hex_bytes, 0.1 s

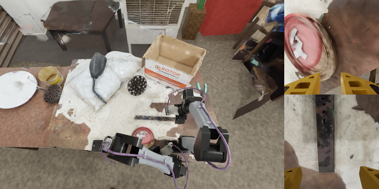R 221 842 275, -22 97 3, 4 -2 100, 66. L 61 848 63, -27 86 43, 45 51 -74, 20. Camera 950, 0 89 46, 100 0 0

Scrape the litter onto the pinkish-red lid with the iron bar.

8018057EE8008008004B78057F97EA800800800C69
